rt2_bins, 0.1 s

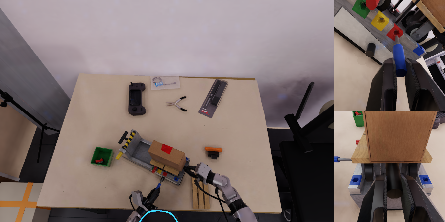R 305 -98 132, 37 86 -35, 92 -40 0, 15. L 217 32 77, 83 -54 -14, -26 -60 76, 12. Camera 67 -24 1099, 48 3 -88, 5 -100 -1

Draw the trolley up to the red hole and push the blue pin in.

0 128 127 128 128 128 128 221 128 128 128 128 128 128 255
